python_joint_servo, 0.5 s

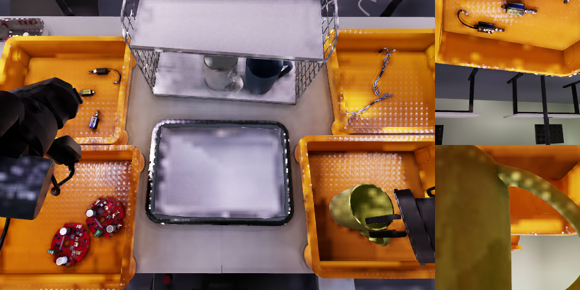R joints 12 -54 -6 -96 -111 85 -27, 116 -284 123, -12 82 -56, -99 -14 1, 10. L joints -3 26 -1 -143 -8 81 -130, 344 315 216, 72 28 -64, -35 94 1, 36. Camera 134 9 602, 28 0 -96, 1 -100 0
right.servo_j([0.201, -0.948, -0.112, -1.668, -1.941, 1.481, -0.467])
right.gripper.move(0.010)
left.servo_j([-0.051, 0.454, -0.025, -2.504, -0.143, 1.406, -2.266])
left.gripper.move(0.036)

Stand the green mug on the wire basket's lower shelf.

right.servo_j([0.341, -0.927, -0.222, -1.795, -1.988, 1.397, -0.380])
right.gripper.move(0.000)
left.gripper.move(0.037)
